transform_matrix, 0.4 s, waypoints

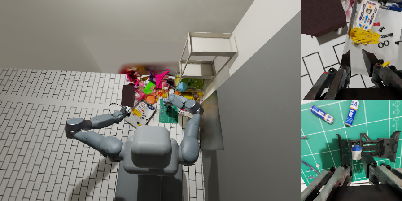R 505 -185 45, 0 -1 -100, 99 -13 0, 19. L 389 266 157, 40 -14 -91, -35 -94 0, 24. Camera 10 2 1552, 36 2 -93, 6 -100 0
right matrix: 0.131 0.991 -0.002 0.505 0.991 -0.131 -0.006 -0.185 -0.006 -0.001 -1.000 0.045; gripper: 0.019
left matrix: 0.850 -0.347 0.396 0.389 -0.316 -0.938 -0.143 0.266 0.421 -0.004 -0.907 0.157; gripper: 0.024

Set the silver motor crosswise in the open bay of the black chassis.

right matrix: 0.116 0.993 0.005 0.506 0.993 -0.116 -0.002 -0.183 -0.002 0.005 -1.000 0.045; gripper: 0.000
left matrix: 0.849 -0.347 0.397 0.389 -0.316 -0.938 -0.145 0.266 0.423 -0.003 -0.906 0.157; gripper: 0.025
